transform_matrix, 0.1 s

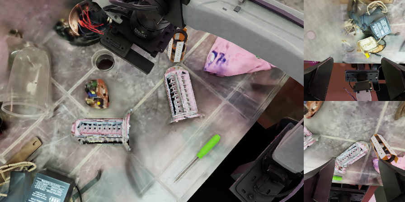R 348 -189 145, 30 4 -95, 26 -96 4, 77. L 271 267 309, 49 -1 -87, -1 -100 1, 87. Camera 151 8 743, 19 -20 -96, -71 -71 0
right matrix: 0.919 0.260 0.295 0.348 0.261 -0.965 0.040 -0.189 0.295 0.041 -0.955 0.145; gripper: 0.077
left matrix: 0.872 -0.013 0.489 0.271 -0.007 -1.000 -0.013 0.267 0.489 0.008 -0.872 0.309; gripper: 0.087

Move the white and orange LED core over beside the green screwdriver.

right matrix: 0.925 0.200 0.323 0.344 0.191 -0.980 0.061 -0.216 0.328 0.005 -0.945 0.166
